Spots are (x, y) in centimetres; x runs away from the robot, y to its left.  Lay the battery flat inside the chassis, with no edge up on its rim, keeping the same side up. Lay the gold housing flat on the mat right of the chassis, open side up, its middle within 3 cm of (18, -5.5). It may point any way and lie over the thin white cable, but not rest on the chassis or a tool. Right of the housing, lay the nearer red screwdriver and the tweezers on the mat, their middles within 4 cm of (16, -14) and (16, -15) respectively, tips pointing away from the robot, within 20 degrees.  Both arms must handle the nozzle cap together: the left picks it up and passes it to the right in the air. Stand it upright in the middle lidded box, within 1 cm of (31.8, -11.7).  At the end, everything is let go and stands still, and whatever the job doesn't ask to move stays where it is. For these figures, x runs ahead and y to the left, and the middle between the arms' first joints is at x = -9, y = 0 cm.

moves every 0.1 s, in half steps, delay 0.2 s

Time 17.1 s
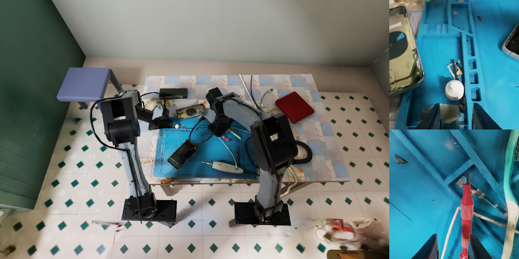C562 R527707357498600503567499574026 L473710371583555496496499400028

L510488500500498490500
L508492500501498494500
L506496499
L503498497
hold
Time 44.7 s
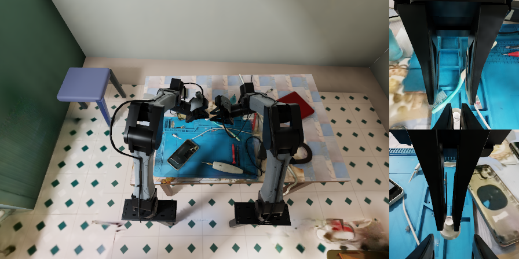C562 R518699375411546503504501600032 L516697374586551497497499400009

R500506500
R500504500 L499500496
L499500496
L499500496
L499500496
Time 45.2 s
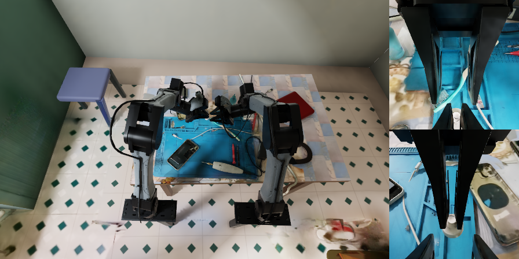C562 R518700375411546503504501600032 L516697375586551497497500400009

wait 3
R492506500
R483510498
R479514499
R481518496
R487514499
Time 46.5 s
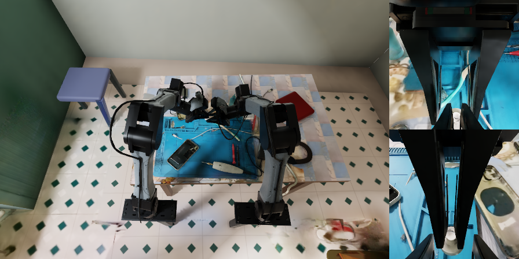C562 R514702375411546503504501600032 L515697375586551497497499400009

R499504496
R499504496
R500502498500500500476
R500500500500500500476
R500498500500500500487
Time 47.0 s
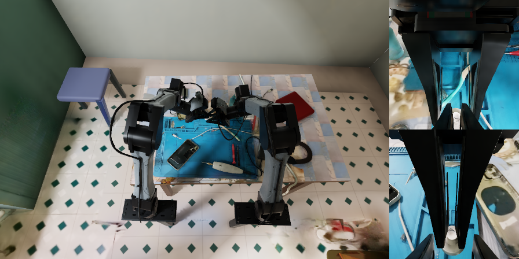C562 R514702375411546503504502600027 L515697375586551497497499400009

R500498500500500500491
R500498500500500500491
R500498500500500500491
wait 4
L502500500500502498514
hold
hold
hold
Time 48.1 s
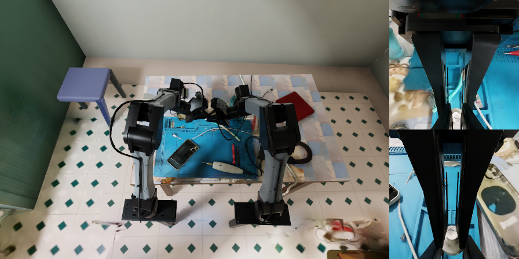C562 R514702375411546503504501600018 L515697374586551497497499400011

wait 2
L482488502
L462478505
R525500502502500498490 L447480520496492517540
R550502505503500495490 L439484537494482536540
R582500508502500491490 L441504548486472563540
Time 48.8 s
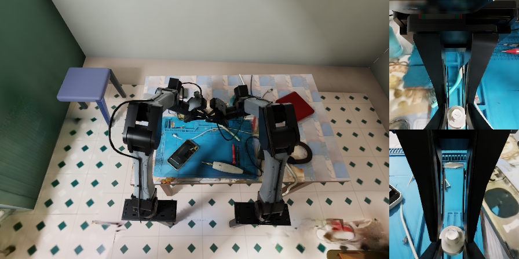C562 R513702374411546502503503600018 L512696375586551497497499400027

R606502513504500489490 L439524555480464583533
R612508505501496487490 L437542557474458592521
R612516495499494486490 L436568552467452600506
R587530486497492488490 L439596530464458584500
R563540481498492490490 L444604515467464569500
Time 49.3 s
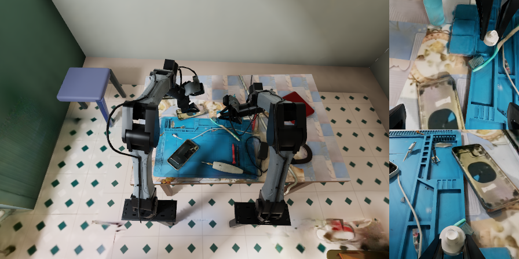C562 R530702378414551505507501600018 L503689389564576510514502401087

R537548481497492495490 L452604499476474547500
R522550487500492498490 L465594500485482532500
R511534493500494500490 L478568501492486520500
R508518498 L486554501493490514500
R506504501 L490542502494492512500
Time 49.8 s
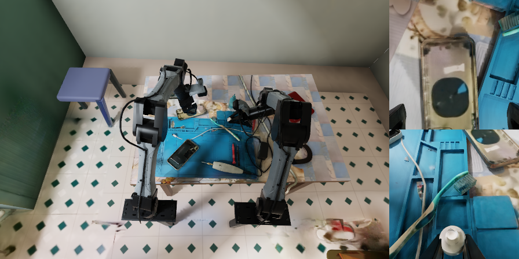C562 R541710376416555503505502600018 L497702392537593506528495404087

R506500501 L492538502496494509500
R504500501 L492538502496494509500
R506500501 L492536502496494509500
R504502501 L494534499496494509500
R504502499 L496524499495496507500
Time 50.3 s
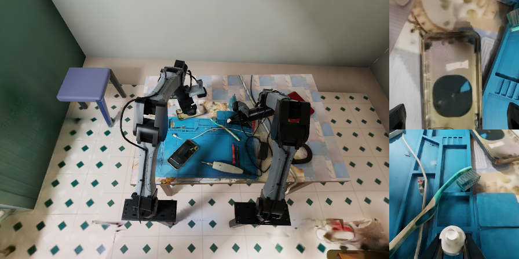C562 R541711376416555502503501600018 L496704392535594506530495405087

R502504498 L498510498
hold
L504492501
L504492501
L503492503
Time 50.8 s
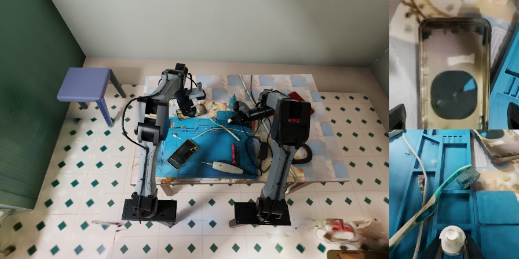C562 R542711376416555502503502600018 L495709392531595505532494406087

L501492504
L501492504
L501494504
L501494504
L500494502
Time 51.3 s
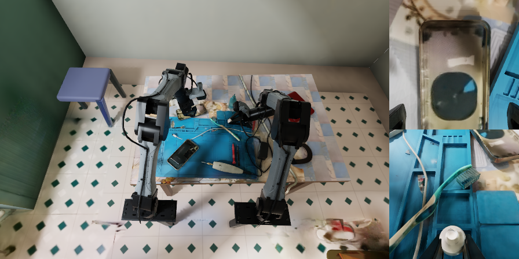C562 R542711376416555502503502600018 L495708392531595505532494405087

L500498500
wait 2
R500504500 L502510498498502500500
R500506502 L503522497498506500500
R500508502 L505530497496506501500
R503510503 L505538497494508501500
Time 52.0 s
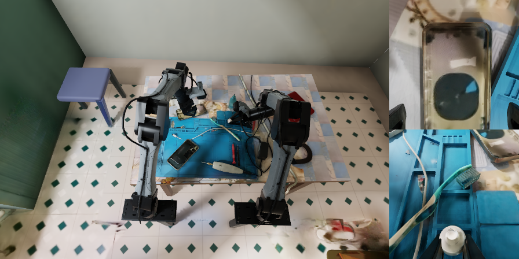C562 R542711376416555502503502600018 L495708393531595506532495405087

R503506503 L507538496494506501500
R501504506 L510532498496506501500
R501502506 L510520500
R501500506 L509516502
R501500506504500499514 L507514503
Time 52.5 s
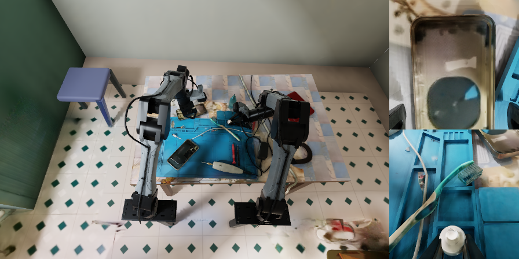C562 R542713375416554501503503600018 L496713392530595502530493405087

R501500506504500499508 L504514501
R501500506504500499505 L504514499
R501500504 L504512499
L504512499
L504512499
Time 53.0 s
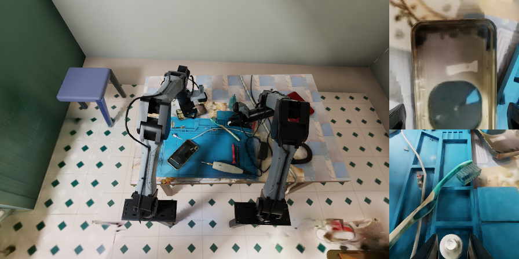C562 R542713376416555501503502600026 L496713392531595503529493405087

L504510499
R514482499 L502506500
R526464498
R542442495500502498534
R550428486497504497534
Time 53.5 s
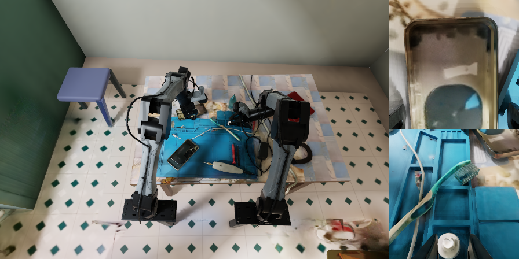C562 R543712376416555502503501600026 L497715392530595502528493404087

R565410469495514489518
R579388459496522482500
R575386458497524480500
R562404457496524482500
R528450463490516490500
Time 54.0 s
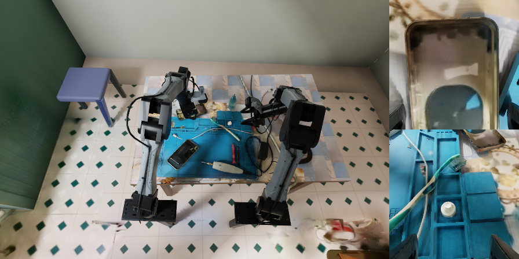C562 R556700376420559510512499599059 L497715392530595502528493404087

R507484468487508495500
R493496477487502499500
R492494481490502500500
R490492482492502500500
R490492484492500502500
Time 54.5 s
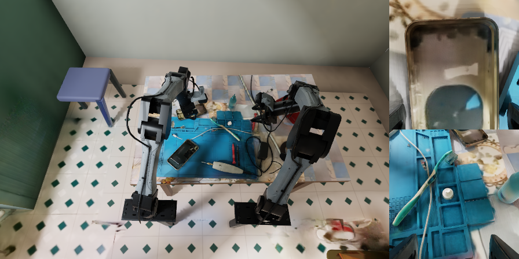C562 R564692373425564517520497598059 L497715392530595502528493404087

R491490486
R492488492
R495488495
R498490498
hold
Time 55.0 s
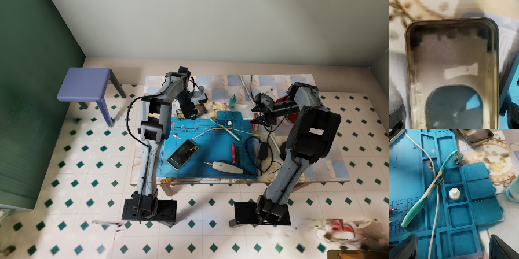C562 R563691371425565515521502598059 L497715392530595502528493404087

hold
hold
hold
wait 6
L500498500498500500466
L500498500498500500466
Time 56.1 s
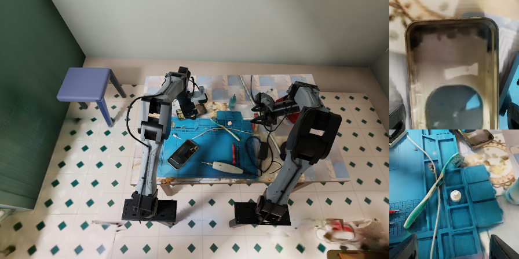C562 R562690371425565515521502598059 L497715392530595502528493404087

L499500504500500500482
L499502506502500500487
L498506500500500500487
L500506500498500500487
L500482498
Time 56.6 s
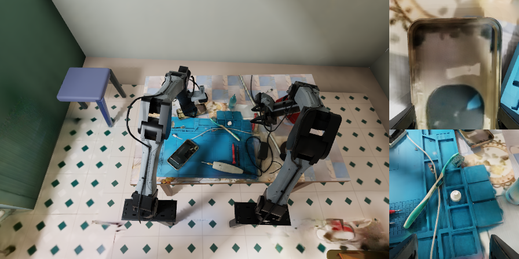C562 R562690371425565515521502598059 L497714392531595501528492404067

L500460498
L508432482500490500490
L515418466500478500490
L534432425502450502490
L555438401508426500490
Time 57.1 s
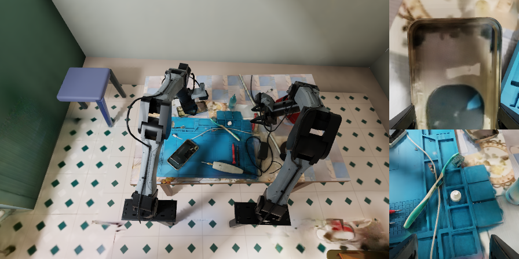C562 R562690371425565515521502598059 L498710393531595502530492405067

L572450391515408501490
L578458412524396499490
L575468432528386498490
L565472434528378496490
L559474435528376496490
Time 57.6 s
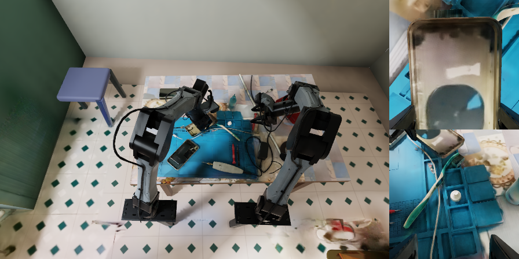C562 R563690371425565515521502598059 L510705366524597510563493423067

L556472430528374496490
L537486448526388496490
L519500465523402495490
L491520490520428497490
L477538507516450500490
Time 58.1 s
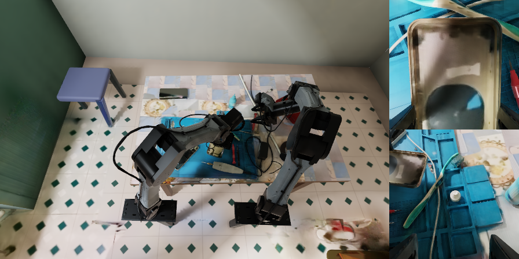C562 R563690371425565515521501598059 L528705346510595529595499470067

L476534514513470503490
L481520515511482504490
L487502515513488501490
L487496515513490501490
L486496511511492504490
